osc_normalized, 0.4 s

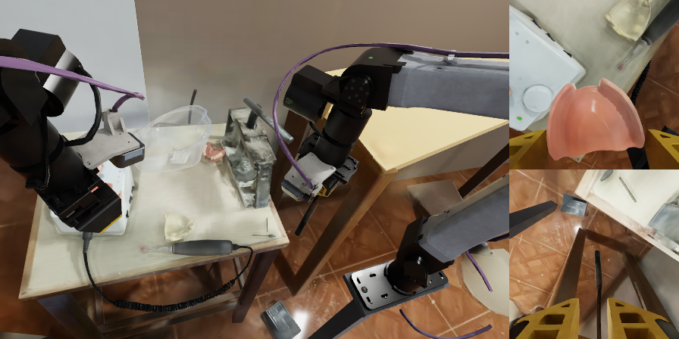R 182 -168 111, -1 1 -100, 85 53 0, 15. L 191 206 157, 11 -21 -97, -86 -50 1, 60. Camera -105 123 549, 59 -32 -74, -31 -94 16

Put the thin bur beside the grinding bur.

[-0.014, -0.125, 0.143, 0.099, 0.025, -0.460, 0.70, 0.012, -0.189, -0.130, -0.043, -0.011, -0.423, -0.21]
